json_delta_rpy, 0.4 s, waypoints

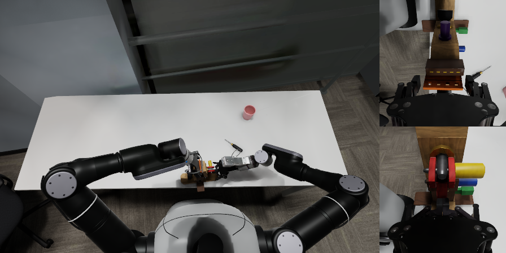R 304 -76 110, -5 84 -53, 100 6 -1, 0. L 297 2 257, 0 -34 -94, 100 5 -2, 65. Camera 59 29 1159, 43 0 -90, -5 -100 -2

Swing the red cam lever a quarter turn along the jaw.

{"right": {"position": {"x": 0.8, "y": -27.8, "z": 5.1}}, "left": {"position": {"x": 0.0, "y": 6.1, "z": 25.8}, "rotation": {"roll": -0.8, "pitch": 0.1, "yaw": 0.0}, "grip": 1.00}}
